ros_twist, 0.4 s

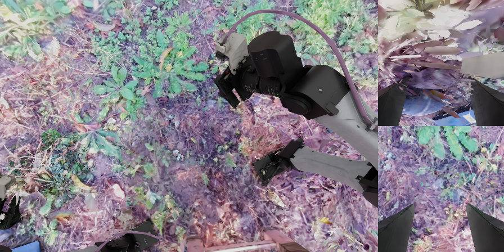R 288 -201 396, 63 30 -72, 42 -91 -1, 69. L 274 636 193, -2 -2 -100, -64 -77 3, 78. Camera 145 -12 940, 16 -7 -99, -46 -89 -1

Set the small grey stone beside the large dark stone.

right_twist: {linear: {x: 0.000, y: 0.000, z: 0.000}, angular: {x: 0.00, y: 0.00, z: 0.00}}
right_gripper: {position: 0.069}
left_twist: {linear: {x: -0.011, y: -0.012, z: 0.151}, angular: {x: -0.01, y: -0.04, z: 0.03}}
left_gripper: {position: 0.079}
